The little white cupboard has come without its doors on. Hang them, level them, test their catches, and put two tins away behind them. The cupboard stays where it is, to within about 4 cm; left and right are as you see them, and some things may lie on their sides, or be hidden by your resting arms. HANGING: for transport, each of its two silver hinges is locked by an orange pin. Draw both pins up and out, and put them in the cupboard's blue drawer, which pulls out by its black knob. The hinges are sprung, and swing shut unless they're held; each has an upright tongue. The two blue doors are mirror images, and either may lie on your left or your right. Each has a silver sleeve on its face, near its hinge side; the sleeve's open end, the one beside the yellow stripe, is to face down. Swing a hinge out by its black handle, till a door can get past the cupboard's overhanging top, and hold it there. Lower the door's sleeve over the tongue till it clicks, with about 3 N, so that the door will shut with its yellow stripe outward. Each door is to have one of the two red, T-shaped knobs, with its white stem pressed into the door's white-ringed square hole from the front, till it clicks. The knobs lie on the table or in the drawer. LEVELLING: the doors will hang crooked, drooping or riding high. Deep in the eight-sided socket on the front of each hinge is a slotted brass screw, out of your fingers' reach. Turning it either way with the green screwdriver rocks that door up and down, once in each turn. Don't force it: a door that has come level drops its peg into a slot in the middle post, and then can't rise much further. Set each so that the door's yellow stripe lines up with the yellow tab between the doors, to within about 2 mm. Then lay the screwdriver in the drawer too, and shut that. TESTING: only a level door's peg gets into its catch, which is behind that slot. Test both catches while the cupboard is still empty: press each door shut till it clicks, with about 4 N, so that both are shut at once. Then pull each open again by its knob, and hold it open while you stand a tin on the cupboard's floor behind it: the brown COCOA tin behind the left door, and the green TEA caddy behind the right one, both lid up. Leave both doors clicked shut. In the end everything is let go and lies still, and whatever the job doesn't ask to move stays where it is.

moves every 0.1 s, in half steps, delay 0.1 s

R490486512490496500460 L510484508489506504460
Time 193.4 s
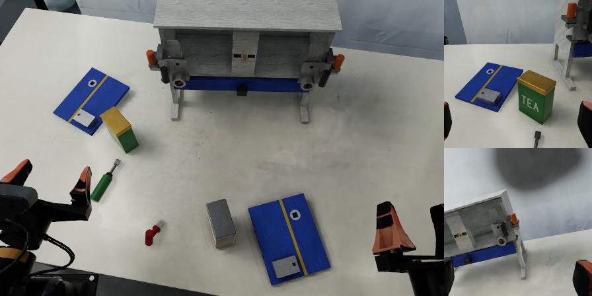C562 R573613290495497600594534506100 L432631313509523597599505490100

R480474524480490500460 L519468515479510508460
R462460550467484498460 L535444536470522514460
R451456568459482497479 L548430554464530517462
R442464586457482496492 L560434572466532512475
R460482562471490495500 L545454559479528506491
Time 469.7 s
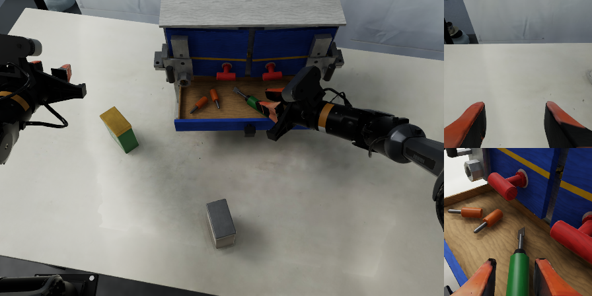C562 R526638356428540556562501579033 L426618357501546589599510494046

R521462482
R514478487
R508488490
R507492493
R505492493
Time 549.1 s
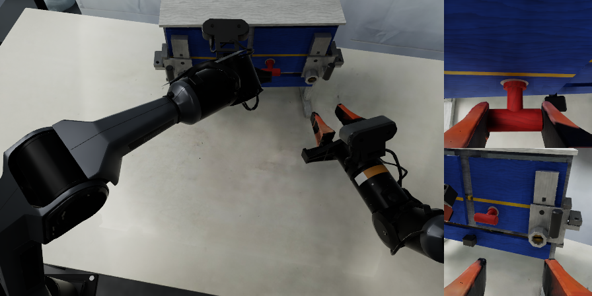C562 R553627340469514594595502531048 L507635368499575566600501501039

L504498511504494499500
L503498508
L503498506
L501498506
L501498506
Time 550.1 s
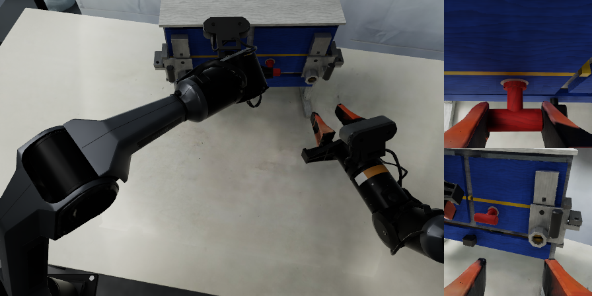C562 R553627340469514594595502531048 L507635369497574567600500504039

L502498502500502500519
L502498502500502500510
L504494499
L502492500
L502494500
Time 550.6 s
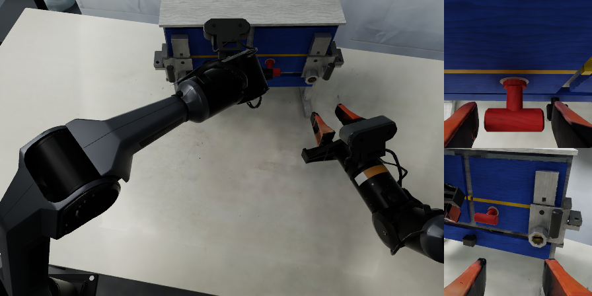C562 R553627340469514594595501531048 L507636369497575566600501504057

L502470477
L502446455
L498428435
L498424423500502500500
L498430421
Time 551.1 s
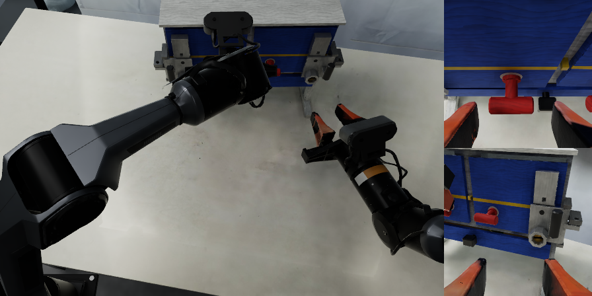C562 R553627340469514594595502531048 L508625363498573568600500503057

L494436422501506496500
L494464444500506498500
L492488469
L493504485
L494510491
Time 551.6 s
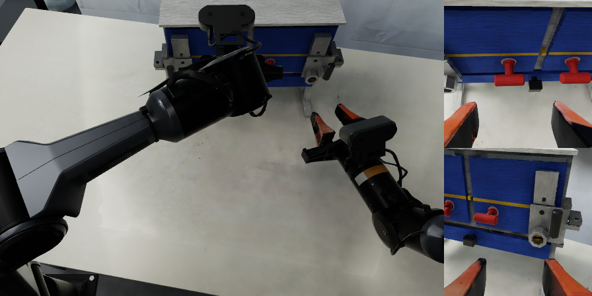C562 R553627340469514594595501531048 L508616354503572570600497499057

L494510491
L494510491
L494506491
L497502494
hold
hold
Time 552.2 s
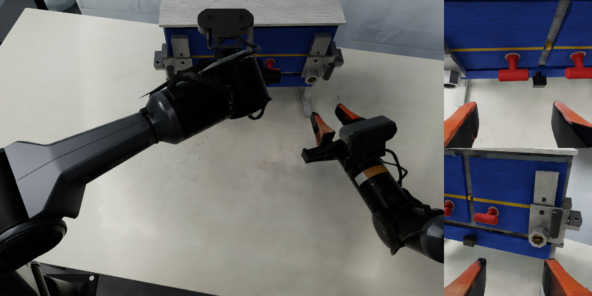C562 R553627340469514594595501531048 L507617353502573569600498499057

hold
hold
R502496489502500502540 L476494514501496496540
R506492477502500502540 L450488529503492493540
R511486461504500501536 L417480546506488489527
R514484453504500501517 L393474558510486486508
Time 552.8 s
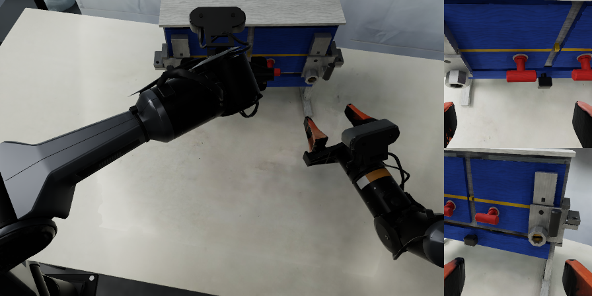C562 R554626337469513594595501531093 L500615355501572569600496502097

R511486459502500502506 L380474556512486486500
R507490470 L377474551514486485500
R503496485 L385478539514486487500
R503502493 L394480531514488487500
R502506498 L417484523512490490500
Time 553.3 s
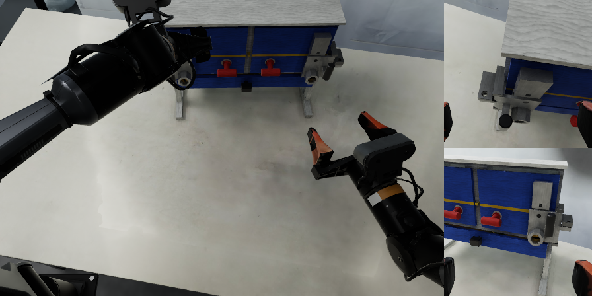C562 R555623331469510595595501531099 L475611364499567574598487513099

R502506500 L434484518511492492500
R502506500 L455488512507496495500
R502506500 L469490510506498497500
R502506500 L483494509
R502504500 L493496507
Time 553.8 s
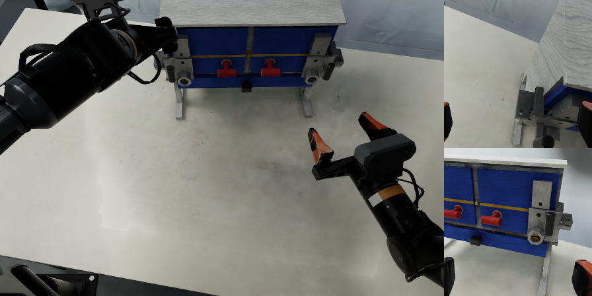C562 R555623331469511594595502531099 L465609365498564577597483517099

L499498508
L499498508
L499498506
L499498506
L499498506
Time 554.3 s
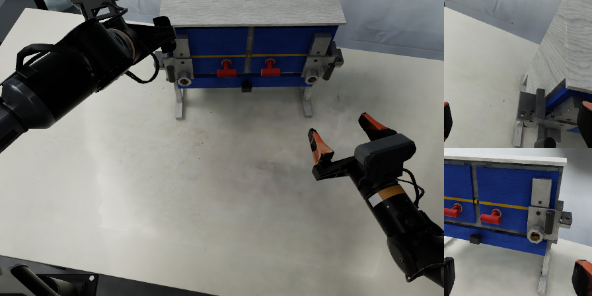C562 R555623331469512594595502531099 L465609366498564577597482517099

L499498504
hold
hold
hold
L491498473
L482494444
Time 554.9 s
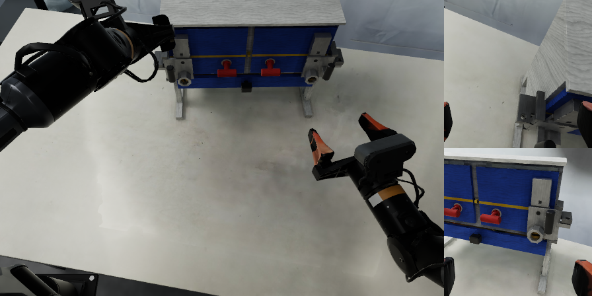C562 R555623331469512594595502531099 L464609365499564577597482517099

L479494441
L478492435502500500500
L478494435
L476494437
L482494458
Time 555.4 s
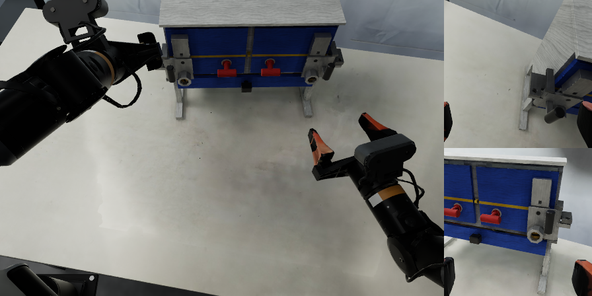C562 R555623331469512594595502531099 L460607352500563578597480515099

L484496466
L486498468
L486498468
L487498472
L487498476
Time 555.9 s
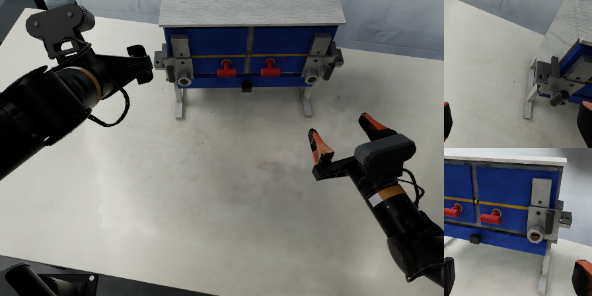C562 R555623331469512594595502531099 L458606346501563578597480515099

L488498478
L488500480503498504500
L488500480
L489500482
L492498487
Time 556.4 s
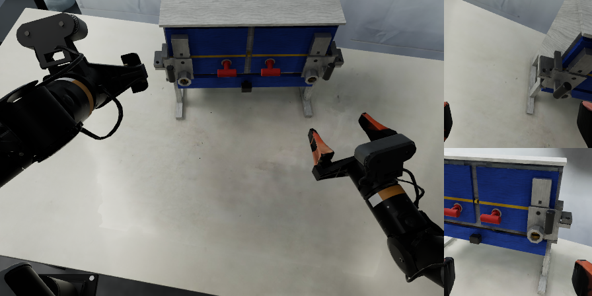C562 R555623331469512594595502531099 L457606342500562578597480515099

L493498493
L495500497
L495500497
L495500497
L495500497
L496500499
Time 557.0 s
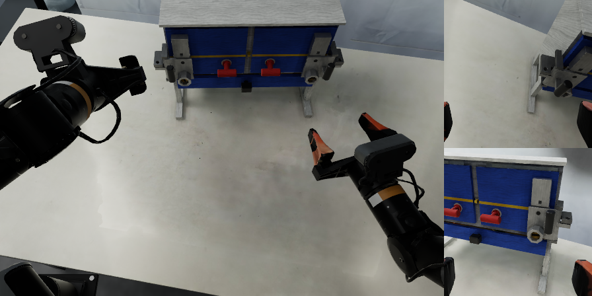C562 R555623331469512594595502531099 L456605341500562579597481516099

hold
hold
hold
hold
hold
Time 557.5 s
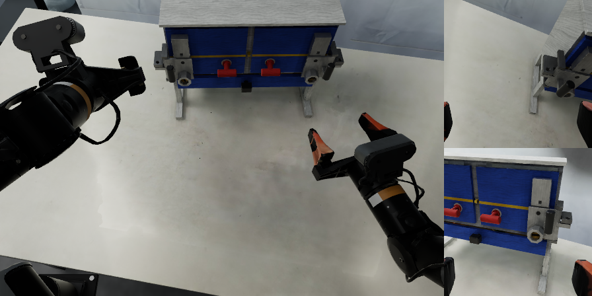C562 R555623331469512594595502531099 L456605341499562579597482516099

hold
hold
hold
hold
hold
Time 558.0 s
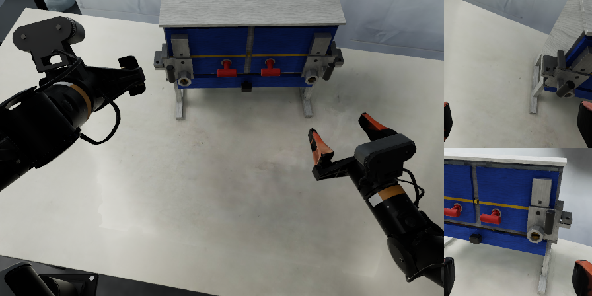C562 R555623331469512594595502531099 L456605341499562579597482516099

hold
hold
hold
hold
hold
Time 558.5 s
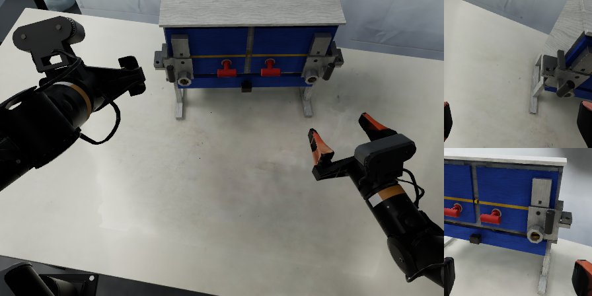C562 R555623331469512594595502531099 L456605341499562579597482516099

done
